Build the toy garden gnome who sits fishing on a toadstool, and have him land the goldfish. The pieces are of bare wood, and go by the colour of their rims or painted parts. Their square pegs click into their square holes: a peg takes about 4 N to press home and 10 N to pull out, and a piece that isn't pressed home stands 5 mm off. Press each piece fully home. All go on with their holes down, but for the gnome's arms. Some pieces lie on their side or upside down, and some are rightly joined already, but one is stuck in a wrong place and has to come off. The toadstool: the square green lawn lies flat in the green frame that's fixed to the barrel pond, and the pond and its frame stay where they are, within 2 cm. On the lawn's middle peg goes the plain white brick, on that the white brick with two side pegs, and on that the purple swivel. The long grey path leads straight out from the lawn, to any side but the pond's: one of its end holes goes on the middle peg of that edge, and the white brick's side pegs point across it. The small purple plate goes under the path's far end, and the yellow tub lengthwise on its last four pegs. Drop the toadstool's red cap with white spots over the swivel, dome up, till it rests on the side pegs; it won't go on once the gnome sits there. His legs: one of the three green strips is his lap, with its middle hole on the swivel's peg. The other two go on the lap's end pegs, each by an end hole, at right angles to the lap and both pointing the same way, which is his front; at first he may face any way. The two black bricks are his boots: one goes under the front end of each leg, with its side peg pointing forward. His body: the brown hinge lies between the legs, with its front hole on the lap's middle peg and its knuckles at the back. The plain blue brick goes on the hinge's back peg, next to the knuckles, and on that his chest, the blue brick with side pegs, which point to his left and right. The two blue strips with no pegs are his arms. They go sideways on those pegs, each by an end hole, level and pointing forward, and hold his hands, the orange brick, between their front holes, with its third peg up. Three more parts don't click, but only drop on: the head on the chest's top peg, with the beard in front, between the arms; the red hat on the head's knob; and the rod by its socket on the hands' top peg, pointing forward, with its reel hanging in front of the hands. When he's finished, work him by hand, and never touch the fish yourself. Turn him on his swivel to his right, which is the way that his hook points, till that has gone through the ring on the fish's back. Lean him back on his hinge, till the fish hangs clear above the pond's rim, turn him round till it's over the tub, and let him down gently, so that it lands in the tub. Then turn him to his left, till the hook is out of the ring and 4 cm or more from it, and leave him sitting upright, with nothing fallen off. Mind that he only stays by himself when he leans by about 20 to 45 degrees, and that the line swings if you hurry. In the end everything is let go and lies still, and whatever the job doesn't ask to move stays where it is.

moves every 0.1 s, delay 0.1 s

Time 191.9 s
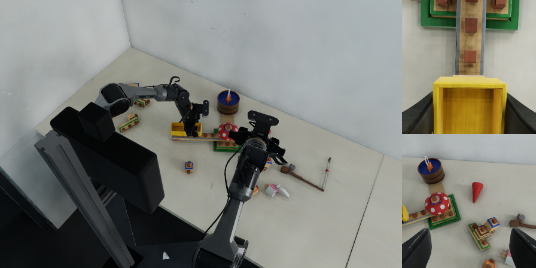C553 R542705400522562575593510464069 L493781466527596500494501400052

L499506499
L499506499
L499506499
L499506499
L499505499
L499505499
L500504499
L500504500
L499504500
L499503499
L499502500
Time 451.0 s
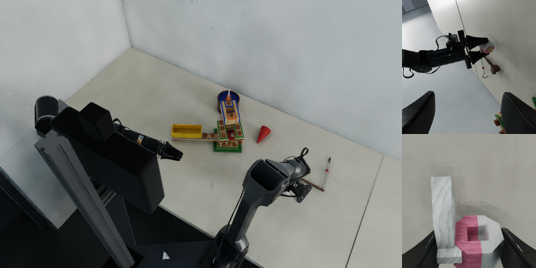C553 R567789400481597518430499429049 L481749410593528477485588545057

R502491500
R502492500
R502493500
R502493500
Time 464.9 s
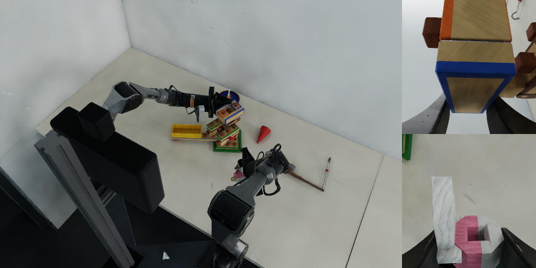C553 R532757396463588530530542415049 L529748472599500484500600501031

hold
hold
hold
hold
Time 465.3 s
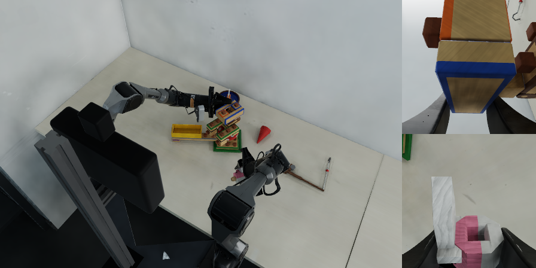C553 R532757396463588530530542415049 L529748472599499484501600501031

hold
L501499500500500500519
L500499500500500500519
L500499500500500500512
hold
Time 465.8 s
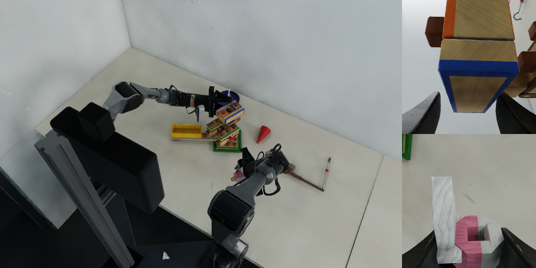C553 R532757396463588530530542415049 L529748472599499484501600502048

hold
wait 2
L489501502
L478501504
L466506507501498503500
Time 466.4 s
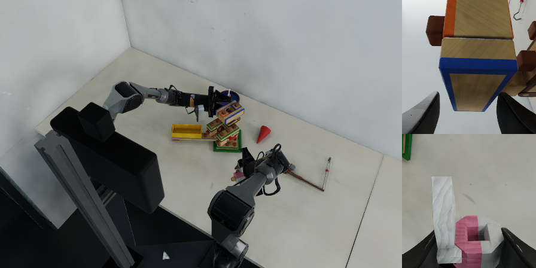C553 R532757396463588530530542415049 L527748473599499484501600501049

L460509509502497504500
L460511509502496505500
L461508498503497505517
L461505487504497506517
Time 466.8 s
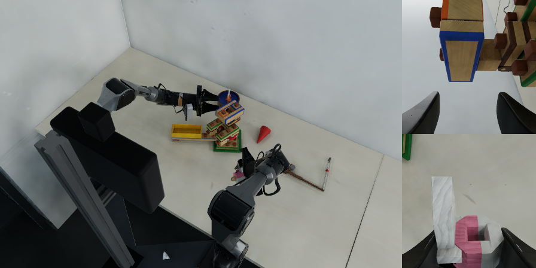C553 R532757396463588530530542415049 L515751476599503488497600502053

L465502481504498505509
L474497471504500503500
L481493464505502501500
L484491459505502500500
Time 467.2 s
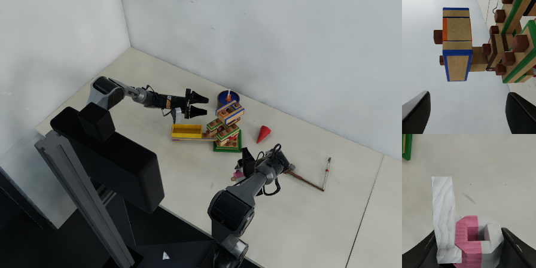C553 R532757396463588530530542415049 L504750470599509490492600506065

L491493469504502499500
L493492469504502498500
L494491466504502498500
L493489458505502498500
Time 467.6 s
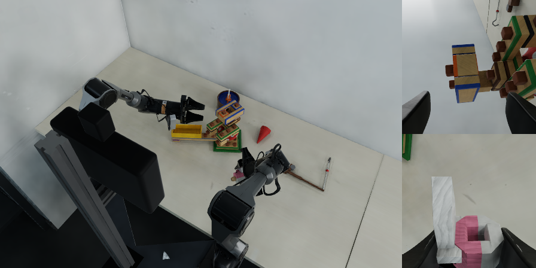C553 R532757396463588530530542415049 L501747459599508488493599511065

R493501505501498500490 L492493455506502500500
R485503511501496501490 L491500456507500503500
R479504515501495501490 L491506457507499505500
R485504512 L493508472505498505500
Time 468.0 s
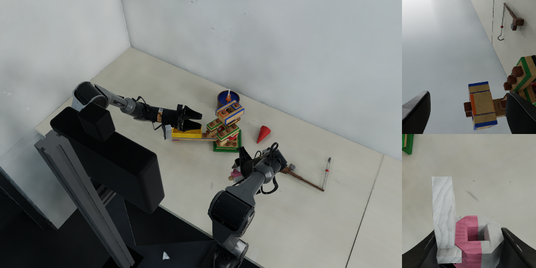C553 R529757397462587530533543416049 L498744444599508485495598519065

R482506513501498501490 L492510473505499505500
R476507516501497501490 L489511470506499506500
R469508519501495502490 L487513462508500507500
R478506514500497502490 L490512473506500506500
